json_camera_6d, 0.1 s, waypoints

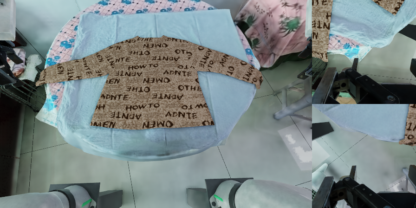R 453 -115 502, 2 44 90, 39 -83 40, 85. L -411 -92 487, 0 43 90, 36 84 -40, 85. Camera 718, 0 -43 -90
{"right": {"position": [0.453, -0.115, 0.502], "rotation": [-0.922, -0.340, 0.184, 0.386, -0.830, 0.402], "gripper": 0.085}, "left": {"position": [-0.411, -0.092, 0.487], "rotation": [0.932, -0.329, 0.153, 0.362, 0.840, -0.404], "gripper": 0.085}}

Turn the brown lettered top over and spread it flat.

{"right": {"position": [0.448, -0.114, 0.502], "rotation": [-0.924, -0.348, 0.160, 0.383, -0.830, 0.406], "gripper": 0.085}, "left": {"position": [-0.412, -0.091, 0.485], "rotation": [0.934, -0.329, 0.142, 0.358, 0.843, -0.401], "gripper": 0.085}}
